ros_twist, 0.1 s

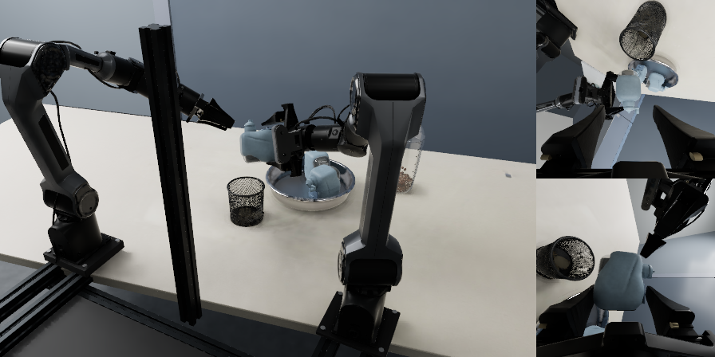R 308 -18 187, 31 87 -38, 38 26 89, 82. L 279 79 236, 23 -82 -53, 75 50 -44, 80. Camera -594 -331 649, 82 28 -50, 33 -94 0

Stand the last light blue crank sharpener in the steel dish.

right_twist: {linear: {x: 0.000, y: 0.000, z: 0.000}, angular: {x: 0.00, y: 0.00, z: 0.00}}
right_gripper: {position: 0.042}
left_twist: {linear: {x: 0.025, y: -0.090, z: -0.066}, angular: {x: -0.03, y: -0.02, z: -0.04}}
left_gripper: {position: 0.080}
